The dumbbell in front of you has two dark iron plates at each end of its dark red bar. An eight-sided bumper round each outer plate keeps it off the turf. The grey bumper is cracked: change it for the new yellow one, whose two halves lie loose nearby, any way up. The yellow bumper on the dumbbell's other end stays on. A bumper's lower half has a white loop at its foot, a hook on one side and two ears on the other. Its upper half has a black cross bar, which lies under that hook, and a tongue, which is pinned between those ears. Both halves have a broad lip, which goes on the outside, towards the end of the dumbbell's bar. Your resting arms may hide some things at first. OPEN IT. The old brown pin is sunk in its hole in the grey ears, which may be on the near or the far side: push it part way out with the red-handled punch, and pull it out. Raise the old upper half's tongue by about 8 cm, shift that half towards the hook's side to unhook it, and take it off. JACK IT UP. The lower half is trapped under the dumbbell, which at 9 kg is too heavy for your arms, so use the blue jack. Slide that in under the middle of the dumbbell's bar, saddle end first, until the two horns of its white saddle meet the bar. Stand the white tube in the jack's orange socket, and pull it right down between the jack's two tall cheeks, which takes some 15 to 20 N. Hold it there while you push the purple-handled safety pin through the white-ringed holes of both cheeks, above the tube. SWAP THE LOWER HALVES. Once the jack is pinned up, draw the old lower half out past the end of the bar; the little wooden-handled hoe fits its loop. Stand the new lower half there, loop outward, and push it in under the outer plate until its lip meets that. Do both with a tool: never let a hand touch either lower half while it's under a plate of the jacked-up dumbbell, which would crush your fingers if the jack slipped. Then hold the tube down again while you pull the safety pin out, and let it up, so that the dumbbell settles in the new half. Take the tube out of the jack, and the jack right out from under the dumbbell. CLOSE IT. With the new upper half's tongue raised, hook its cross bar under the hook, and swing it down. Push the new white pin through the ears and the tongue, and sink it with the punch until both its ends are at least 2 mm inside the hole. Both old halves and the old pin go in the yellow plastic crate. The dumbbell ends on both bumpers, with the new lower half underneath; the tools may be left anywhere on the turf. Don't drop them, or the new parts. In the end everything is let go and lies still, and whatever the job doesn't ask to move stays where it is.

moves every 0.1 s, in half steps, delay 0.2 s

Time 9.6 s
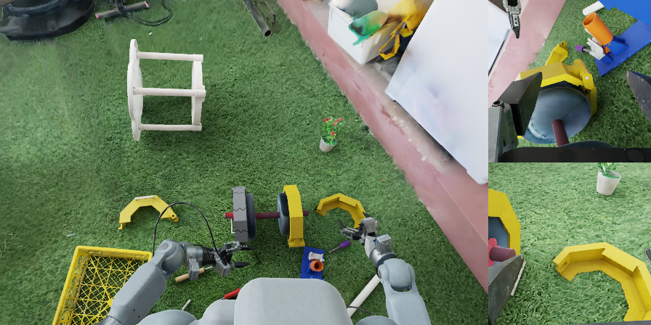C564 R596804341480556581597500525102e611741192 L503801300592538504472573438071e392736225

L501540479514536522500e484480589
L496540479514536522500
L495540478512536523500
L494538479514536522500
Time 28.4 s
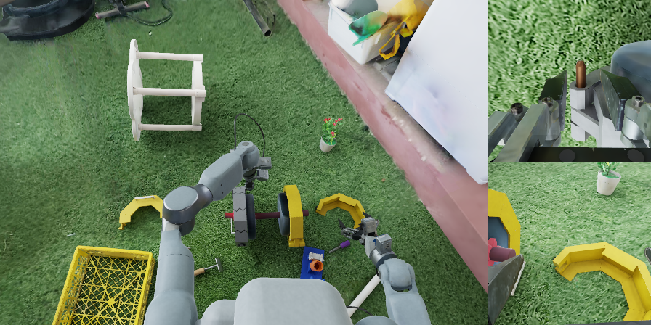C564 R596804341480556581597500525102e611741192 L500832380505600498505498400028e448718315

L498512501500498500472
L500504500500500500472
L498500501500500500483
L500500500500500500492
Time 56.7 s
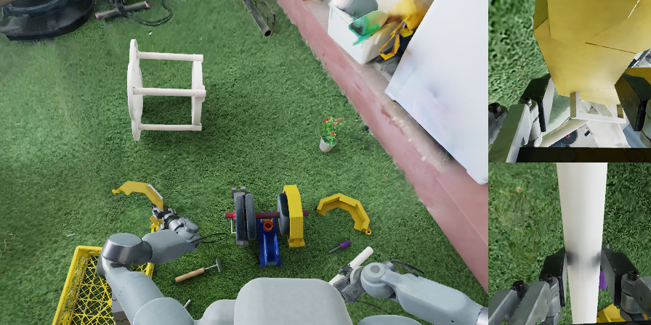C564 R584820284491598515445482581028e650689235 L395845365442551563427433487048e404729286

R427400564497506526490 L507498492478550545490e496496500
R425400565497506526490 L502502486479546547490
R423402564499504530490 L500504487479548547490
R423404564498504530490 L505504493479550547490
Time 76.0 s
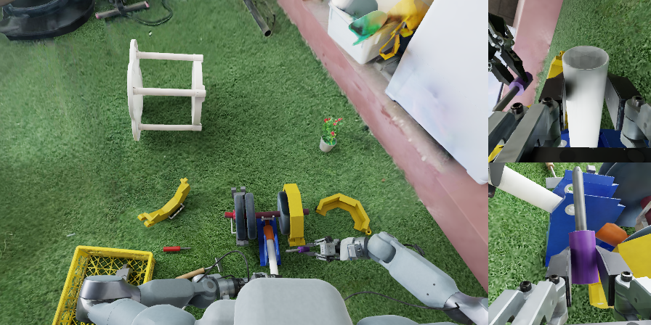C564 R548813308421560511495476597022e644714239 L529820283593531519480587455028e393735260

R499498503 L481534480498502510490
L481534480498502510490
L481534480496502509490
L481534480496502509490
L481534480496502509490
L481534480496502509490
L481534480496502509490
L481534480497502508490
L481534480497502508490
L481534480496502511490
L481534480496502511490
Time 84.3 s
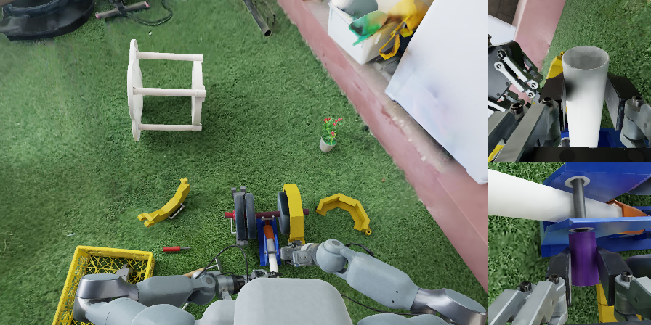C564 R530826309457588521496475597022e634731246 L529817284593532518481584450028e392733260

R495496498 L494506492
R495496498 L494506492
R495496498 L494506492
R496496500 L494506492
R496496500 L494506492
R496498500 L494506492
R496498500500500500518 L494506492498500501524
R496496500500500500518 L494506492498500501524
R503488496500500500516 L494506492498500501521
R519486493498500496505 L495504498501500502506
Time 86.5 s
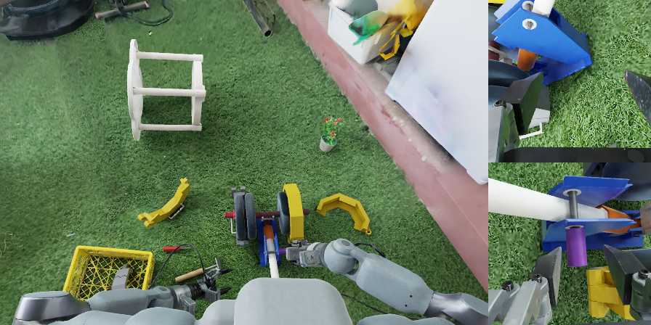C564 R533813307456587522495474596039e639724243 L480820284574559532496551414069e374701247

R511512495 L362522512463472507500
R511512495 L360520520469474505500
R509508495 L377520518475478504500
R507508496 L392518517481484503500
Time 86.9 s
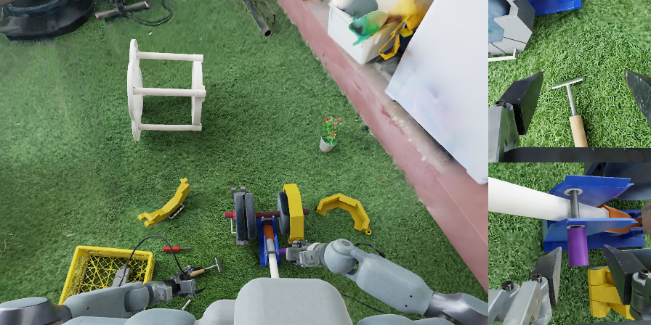C564 R533814307456587522495474596039e639724243 L453824285564571528516523404069e371689242

R507508496 L429512511487490502500
R507508496 L447508511493494504500
R507508496 L479502506
R507508496 L488500508
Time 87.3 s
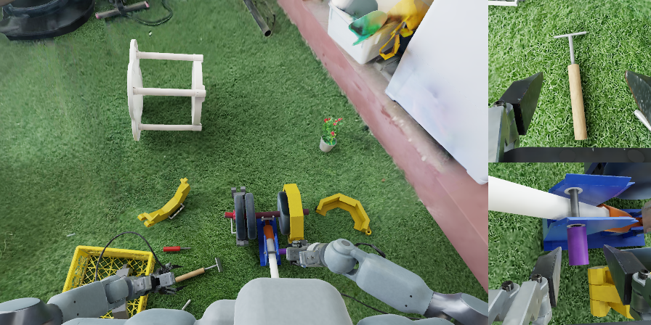C564 R533814307457587521495474596039e639724243 L435827286561575524525510404069e371685241

R504506496 L496498506
R503502496 L498498505
L497498504
L497498504
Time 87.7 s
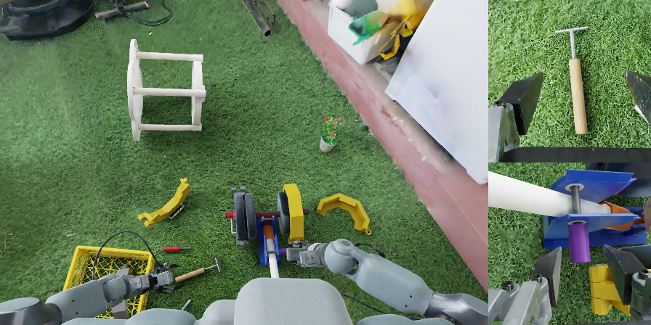C564 R534814306457588521495474597039e639724243 L434827287561576524526509404069e371685241

L497500504
L497500504
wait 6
L501512502498498501472
L500526504496498502472
L507562510492496502480
L505590515488492504495
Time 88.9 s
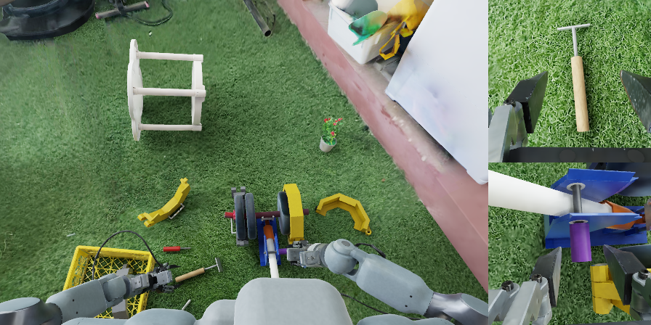C564 R534814306457588521495475597039e639724243 L433828288560576524527509404054e371687242

L506598517488492506500
L501596515488492506500
L509574513493496504500
L514556511
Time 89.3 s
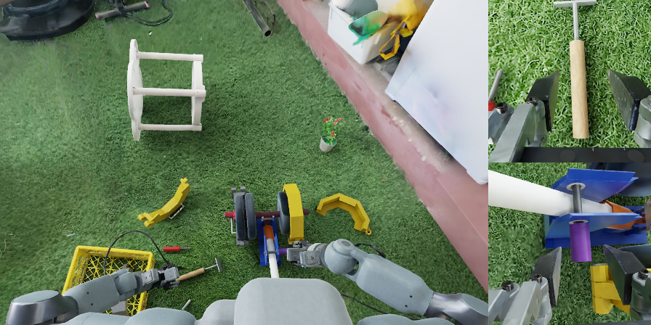C564 R534814306457588521495475597039e639724243 L435845290557580521532502405042e374700246

L518544509
L523542506
L524540503
L523538502e517540498
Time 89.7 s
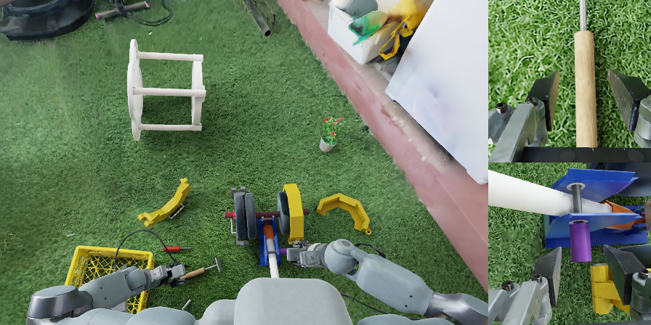C564 R534814306457588521495475597039e639724243 L438856293556581520533501406042e377711250

L517528498e513530495
L511520499
L504510498498498501460
L503504496498500501460
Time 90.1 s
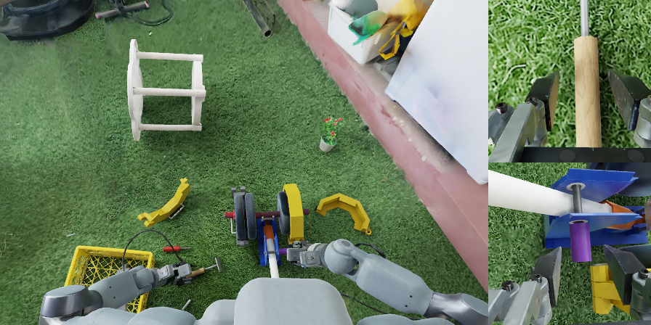C564 R534814306457588521495475597039e639724243 L442862294556581520533501406042e380718250

L503500496500500500471
L504500496500500500481
L504500496499500498481
L504500494499502498481
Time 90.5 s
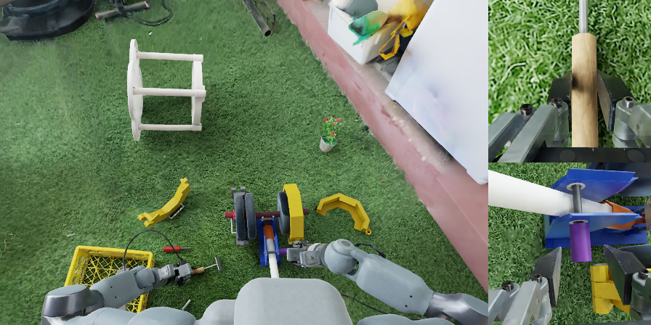C564 R534814306457588521495475597039e639724243 L442863295555581520533501406020e381719250

L502502495
L503502496
L504500496
L504500496
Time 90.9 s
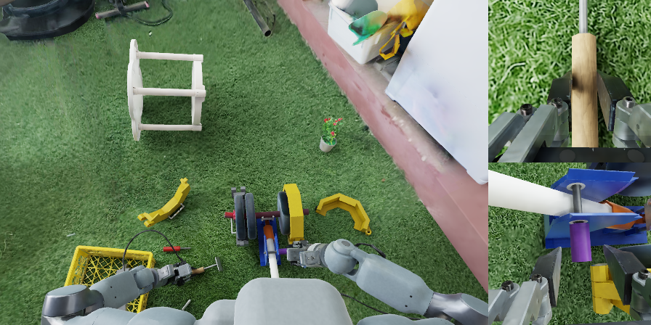C564 R534814306457588521495475597039e639724243 L442863295555581520533500406020e381719250

L504500496
L504500496
L504500496
L504500496
L505500497
L504500498
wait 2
L501486502
L501470502
L500452527497502504490
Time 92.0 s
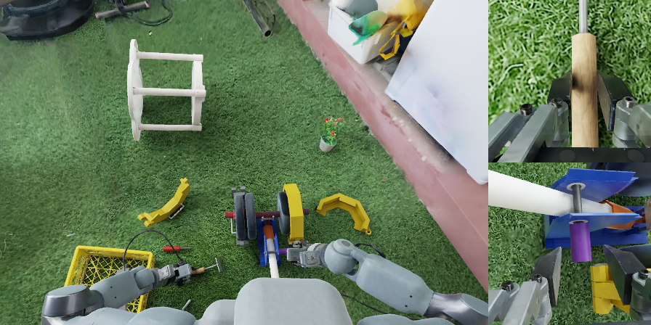C564 R534814306457588521495475597039e639724243 L443863294556581519533500406020e380718250

L506444551496504506490
L512440595496510511490
L509446614495516516490
L494450638498522528490
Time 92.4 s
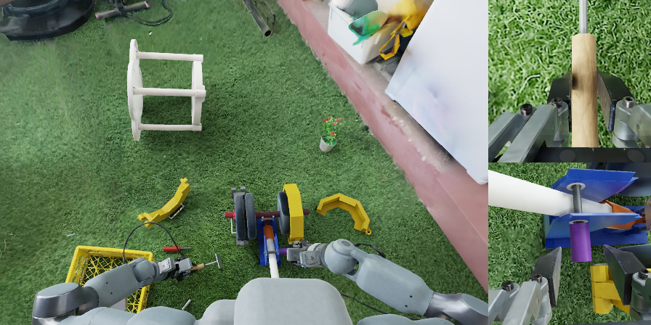C564 R534814306457588521495475597039e639724243 L443856297553583516531498405020e378713251

L480458633499528538490
L490466622501522538490
L502474611503516532490e537530564
L530478595499510521490e544536561
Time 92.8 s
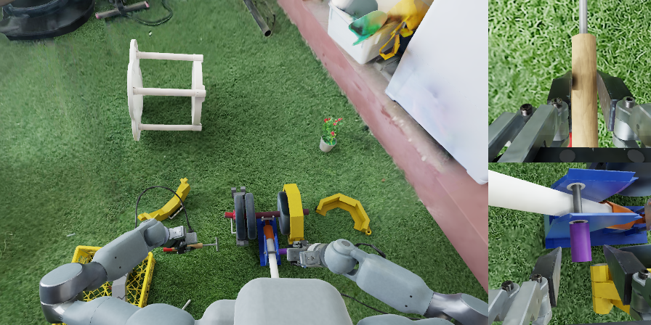C564 R534814306457588521495475597039e639724243 L441847322533594503514498401020e382714263

L555474595500502509490
L558484578
L550494558498498501490
L538510530
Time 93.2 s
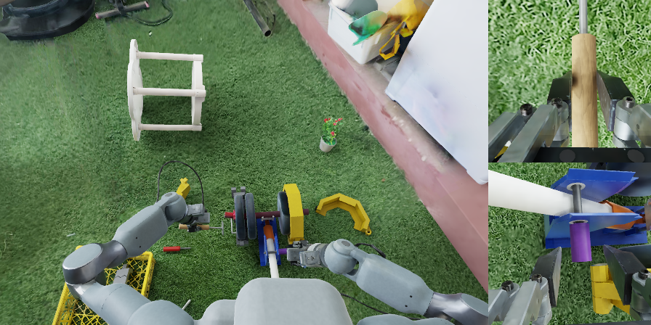C564 R534814306457588521495475597039e639724243 L449843340521598501507499400020e390720275

L534516519
L521518505
L514514502
L503508501
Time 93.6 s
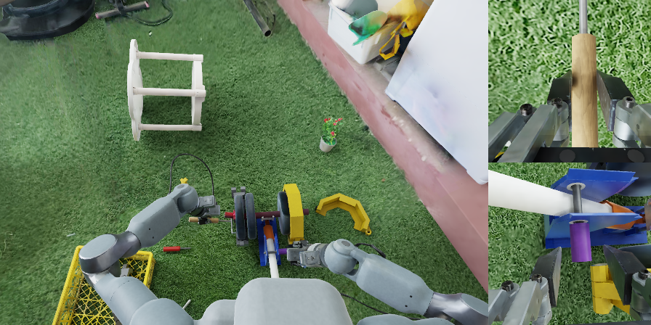C564 R534814306457588521495475597039e639724243 L458844346521598500507498400020e397724282

L497504499
L496504500
L496502500
L496502500
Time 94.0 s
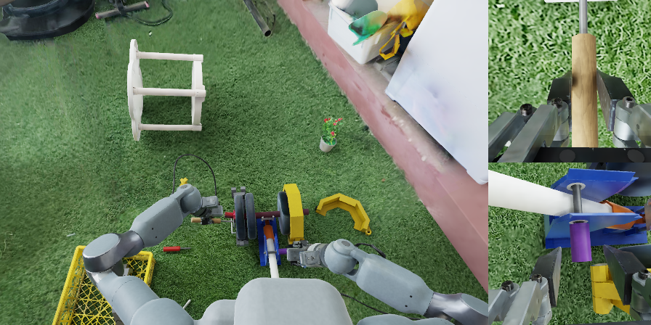C564 R534814306457588521495475597039e639724243 L460845346521598500508498400020e398725283

L496502500
L496502500
L496502500
L496502500
L496502502
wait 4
L502508499
L502518499
L501526497
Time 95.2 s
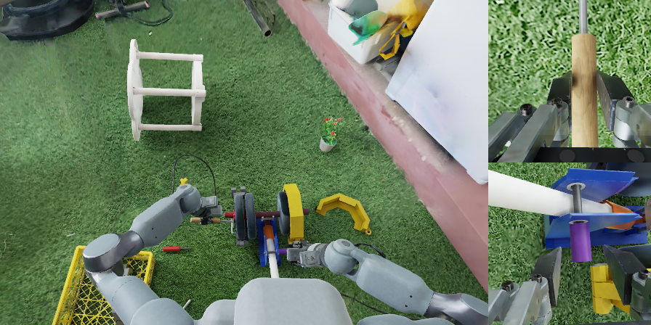C564 R534814306457588521495475597039e639724243 L459846346520598500508498400020e398725283

L499528498
L490522498
L483516497
L475508499
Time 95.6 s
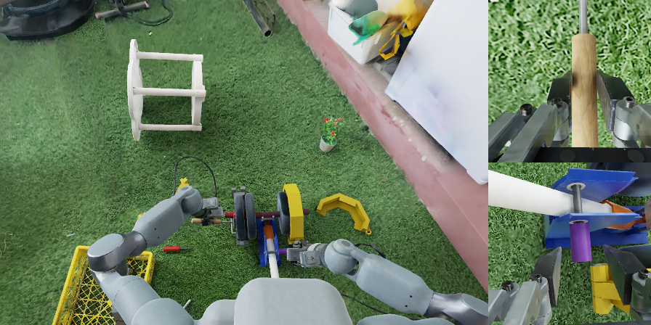C564 R534814306457588521495475597039e639724243 L459850346521598500508498400020e400727283

L470504498
L453502497
L439504495
L428504494
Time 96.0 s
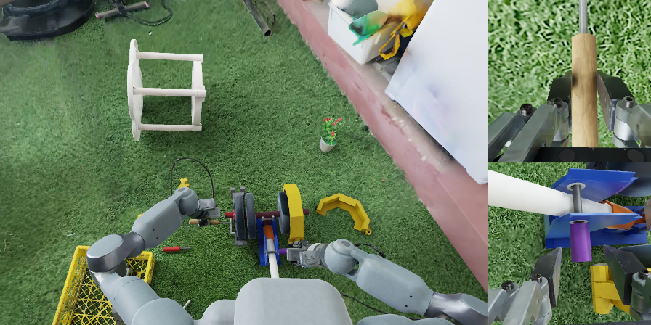C564 R534814306457588521495475597039e639724243 L456851346521598500507499400020e399727282

L428504494
L430502495
L430502495
L430502495
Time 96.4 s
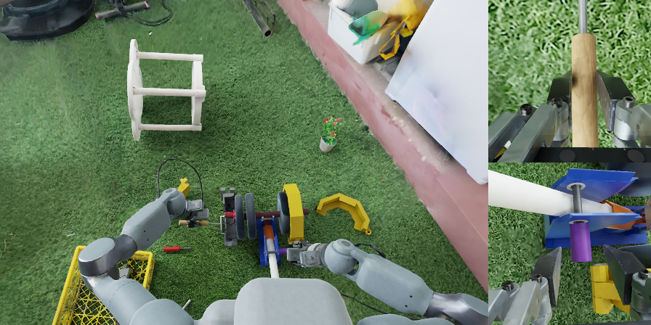C564 R534814306457588521495475597039e639724243 L444852345521598500507498400020e395725279

L429504493
L430502495
L432502494
L446502496e489500483
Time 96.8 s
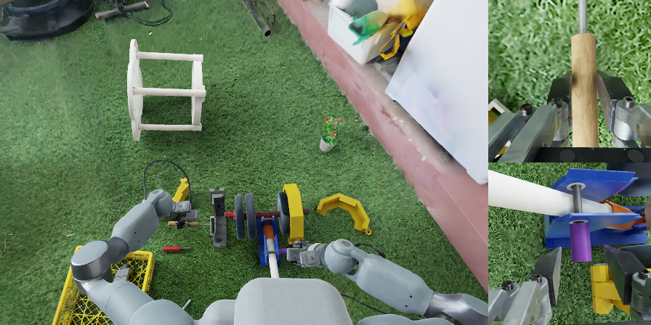C564 R534814306457588521495475597039e639724243 L432852344521598500507498400020e392722277

L461502498e493502486
L481500498
L487498500
L491498500
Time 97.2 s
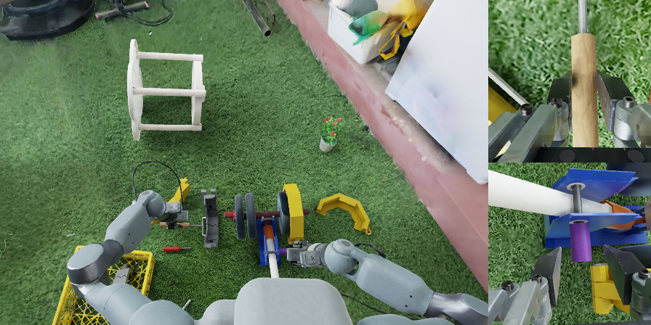C564 R534814306457588521495475597039e639724243 L424853343521598500507498400020e391722275

L493500499
L493500499
L493500499
L493498499
L493498499
L494500501
L496500500
hold
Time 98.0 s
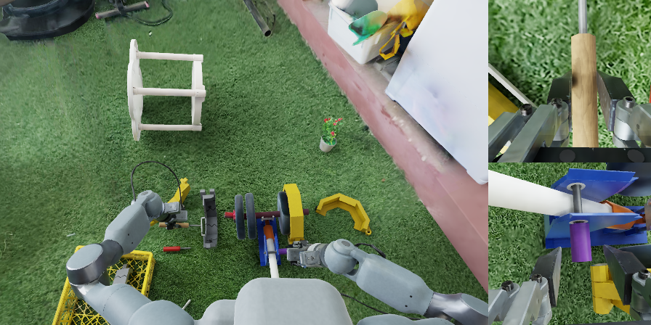C564 R534814306457588521495475597039e639724243 L423853343521598500508498400020e391722274

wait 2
L504490504501500502490
L513480507500502504490
L511458508
L508440507
L502424504500500496490
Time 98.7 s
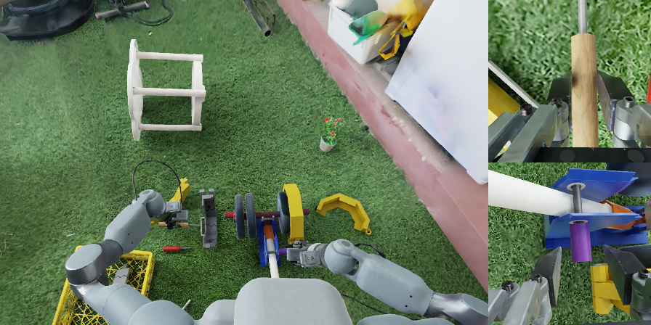C564 R534814306457588521495475597039e639724243 L423850343518598499507498400020e390721274

L510414502499500489490
L517394498497504481490
L520378490496504475490
L526386480503508474490
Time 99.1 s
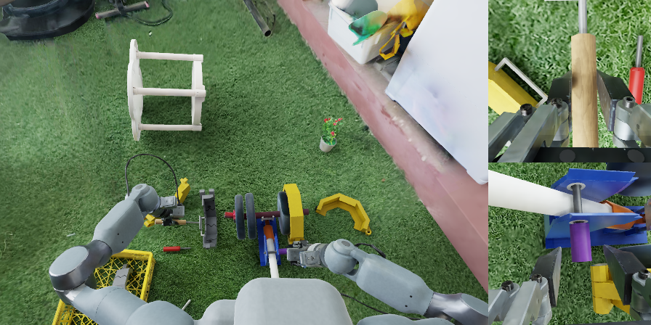C564 R534814306457588521495475597039e639724243 L423835342523597497507495400020e384713270

L533404463507512474490
L545440434510516475490
L549468419513520478490
L555512400514522479490e482478442
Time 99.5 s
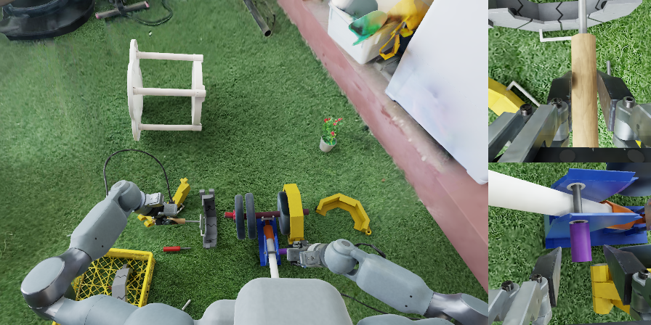C564 R534814306457588521495475597039e639724243 L427815336540592498501497400020e377703261

L556542393512524480490e490490454
L549572390506522486490
L540588401504520489490
L534602409495516491490
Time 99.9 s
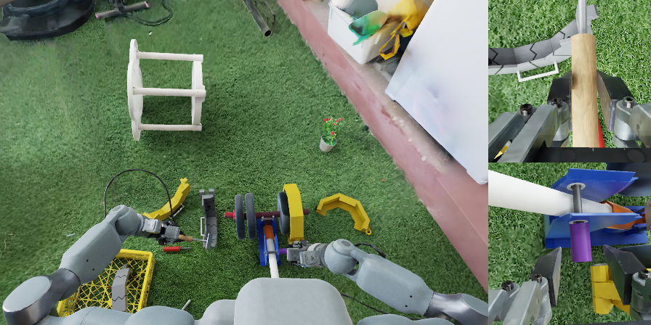C564 R534814306457588521495475597039e639724243 L436819319552586500486509401020e374699251

L524610418492512493490
L511612434487508497490
L503614440484506499490
L501594462487504500490
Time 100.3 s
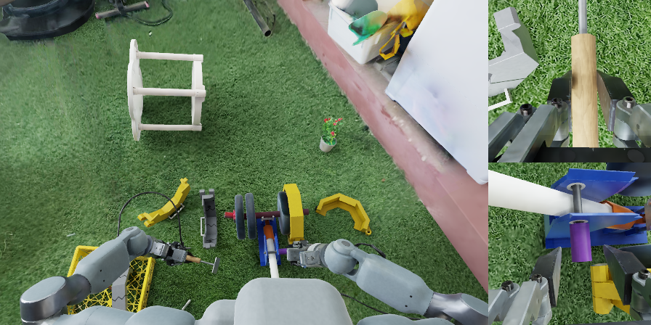C564 R534814306457588521495475597039e639724243 L442839302556582492475508403020e377708253

L494578471489502501490e533564508
L494556488e526550503
L500542496
L499526503
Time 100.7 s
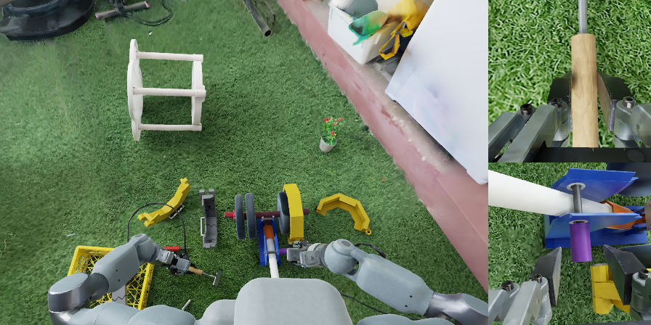C564 R534814306457588521495475597039e639724243 L442857293556581484472500404020e383721256

L504518503
L504510503500500500518
L504502500499500498518
L504500500499500498516
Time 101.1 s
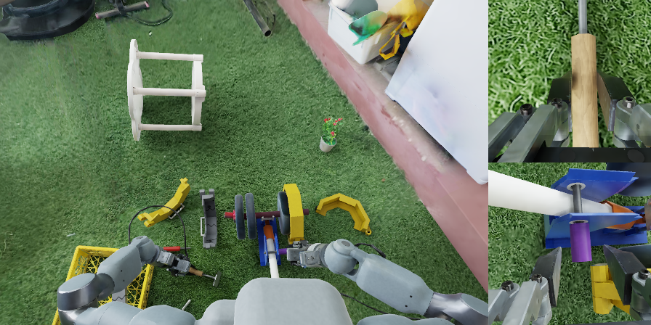C564 R534814306457588521495475597039e639724243 L442862293556581484473500404020e386726257

L505500502500500500505
L508498503
L510498502
L507498501
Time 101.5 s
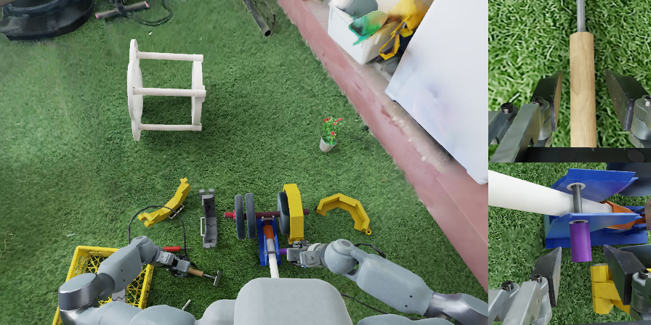C564 R534814306457588521495475597039e639724243 L441863293556582484473499404037e386726257

L507498501
L507498501
L507498501
L507498501
L507498501
L504498500
hold
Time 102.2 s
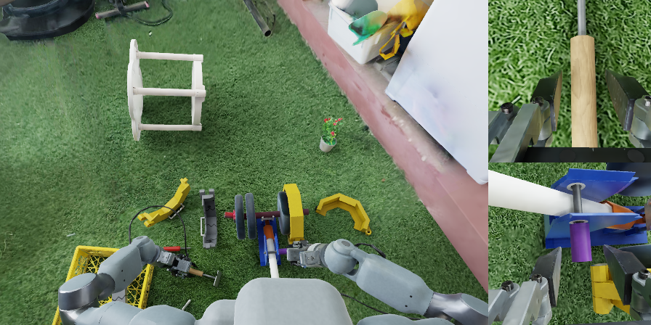C564 R534814306457588521495475597039e639724243 L442862293556581484473499404037e386726257

hold
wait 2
L491488505
L483476506
L467452515
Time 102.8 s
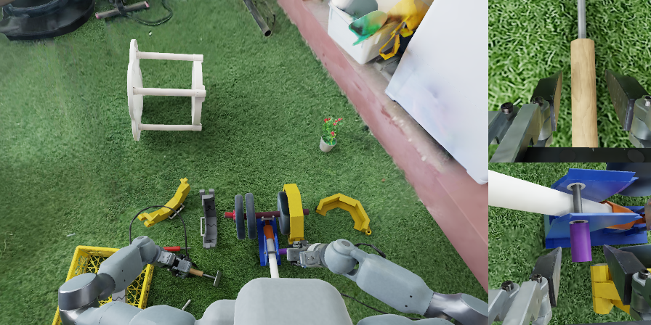C564 R534814306457588521495475597039e639724243 L442862293556581483472499404037e386725257

L458434519
L472428541504498504533
L493430553506496508533
L523418576508496512523
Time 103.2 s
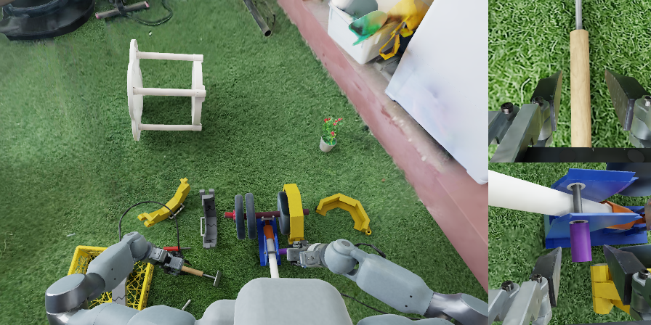C564 R534814306457588521495475597039e639724243 L435852296555582484473499404042e382719255

L528410591508494516507
L542404604508492516500
L545410603505490518500
L552416606503488519500
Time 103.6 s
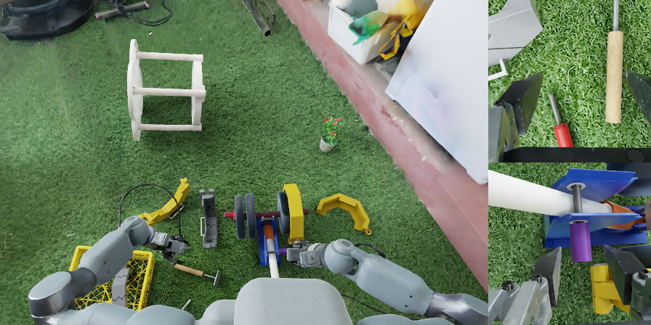C564 R534814306457588521495475597039e639724243 L435839308547588489477500403070e378711255

L561420611500488518500e529534553
L565426611499488516500e539540563
L567430614502484513500
L561436611504482512500
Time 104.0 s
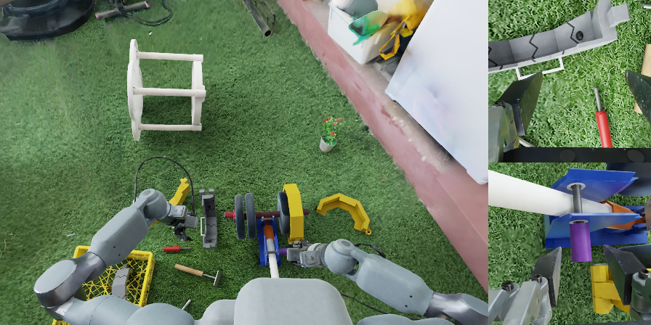C564 R534814306457588521495475597039e639724243 L443823328533594492486496401070e381712263

L558438610504482512500
L550446594504486507500
L540456578504488504500
L519474551503490505500
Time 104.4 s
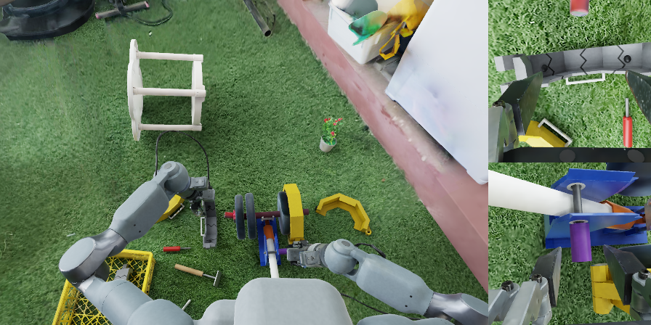C564 R534814306457588521495475597039e639724243 L458809352524597497500497400070e391717279

L516484532503494501500
L505494513e503486514
L501498506e500486509
L495500503
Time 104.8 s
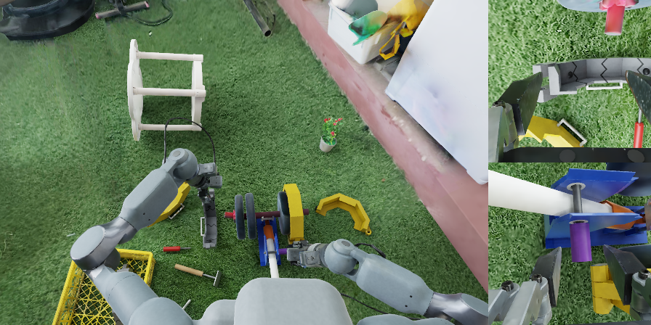C564 R534814306457588521495475597039e639724243 L462803362522597501506499400070e396717287

L496502500
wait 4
L495516507500500504494
L492530515499500507494
L488566533498498514500
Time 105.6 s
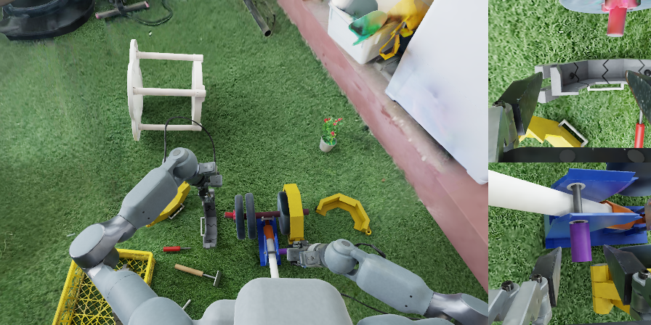C564 R534814306457588521495475597039e639724243 L462804363522598501506500400070e397716288

L478592549499498521500
L474604547498498523500
L472600546498496523500
L480580531498498514500
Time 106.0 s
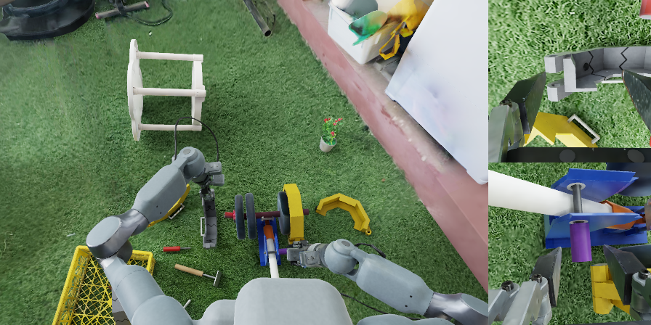C564 R534814306457588521495475597039e639724243 L459818370511599501507500400065e405720294

L488564515499498507500
L489556505
L501554497
L503540496
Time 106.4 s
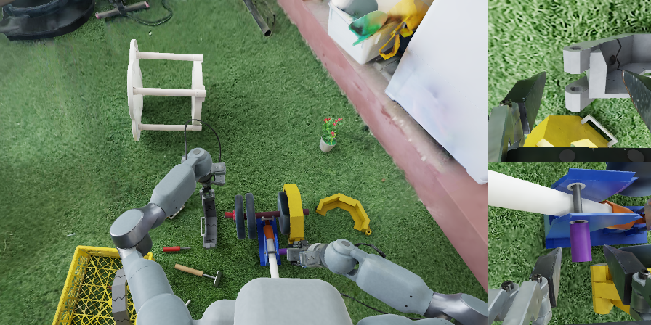C564 R534814306457588521495475597039e639724243 L455833376502600501508501400065e416725300

L500528496
L501514497500500500460
L504506498499502498460
L506502499499502498460
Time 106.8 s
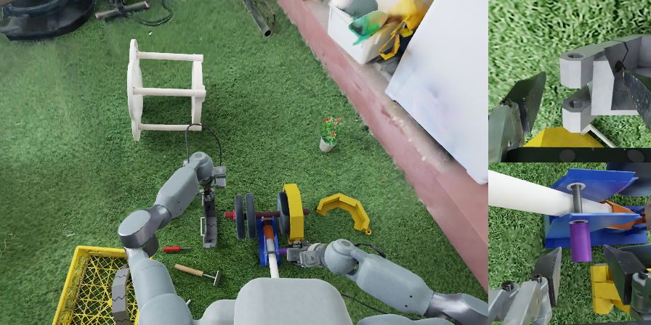C564 R534814306457588521495475597039e639724243 L455840376501600501508501400065e420728300

L504500500500500500460
L504500500500500500460
L504500500500500500460
L504500500
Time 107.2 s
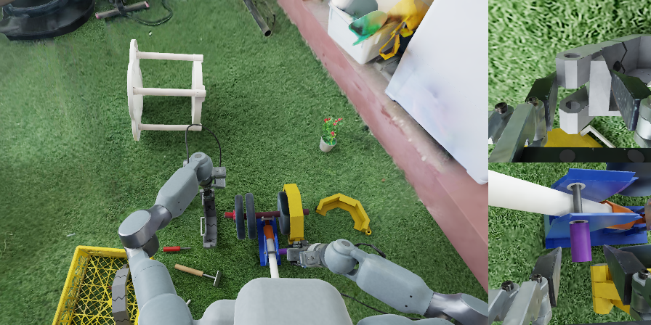C564 R534814306457588521495475597039e639724243 L455840375501600500508500400042e420728300

L504500500
L506500499
L506500499
L504500500
L504500500
L504500500
L504500500
L504500500
L504500500
L504500500
L504500500
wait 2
L503484501
L502470499
L495456503
L486454507
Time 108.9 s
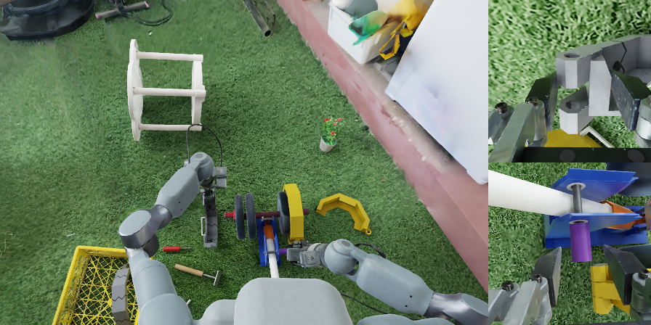C564 R534814306457588521495475597039e639724243 L456839375501600500508500400042e419727300

L469456496500502500490
L453458483497502499490
L423446463496500500490
L409434450496498500490
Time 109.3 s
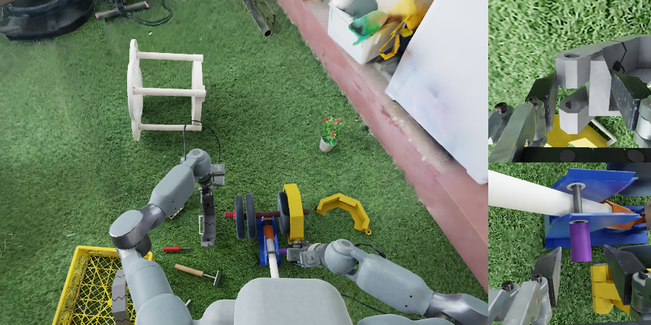C564 R534814306457588521495475597039e639724243 L453832374502600500507500400042e413723298

L399428439496498500490
L405430436495500498490
L403434433
L399436433497498499490
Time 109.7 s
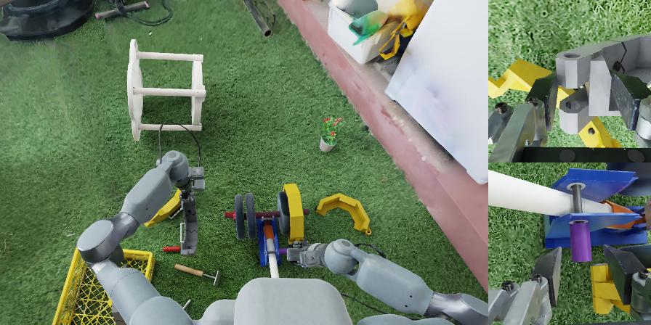C564 R534814306457588521495475597039e639724243 L434820362502600495508495400042e397716288

L398442426
L399446425497500499490
L397450425e449436421
L392454425498498501490e457436421
